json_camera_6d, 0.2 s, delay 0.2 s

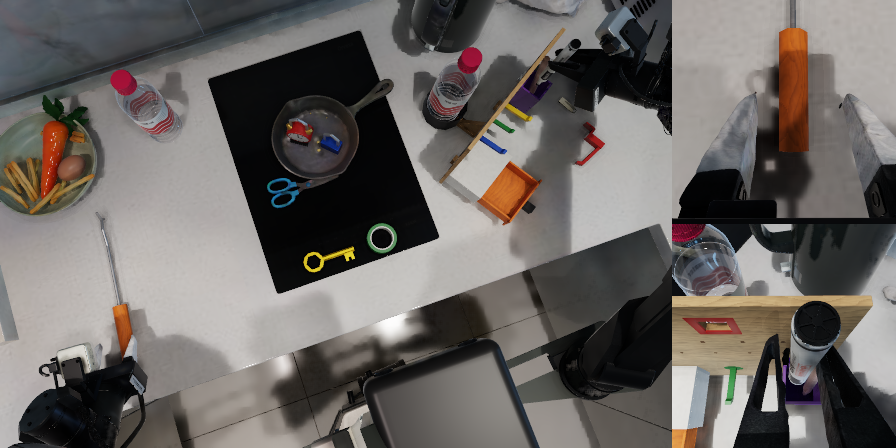R 341 -247 757, -68 -45 59, 62 -77 13, 14. L -364 202 823, -18 -55 81, 96 -26 3, 46. Camera 906, 0 -16 -99
{"right": {"position": [0.341, -0.247, 0.757], "rotation": [-0.392, -0.457, -0.799, 0.624, -0.770, 0.134], "gripper": 0.014}, "left": {"position": [-0.364, 0.202, 0.823], "rotation": [-0.195, -0.791, -0.580, 0.965, -0.261, 0.031], "gripper": 0.046}}

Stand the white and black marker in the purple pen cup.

{"right": {"position": [0.341, -0.246, 0.770], "rotation": [-0.392, -0.457, -0.799, 0.624, -0.770, 0.134], "gripper": 0.000}, "left": {"position": [-0.364, 0.202, 0.823], "rotation": [-0.195, -0.791, -0.581, 0.965, -0.261, 0.032], "gripper": 0.046}}
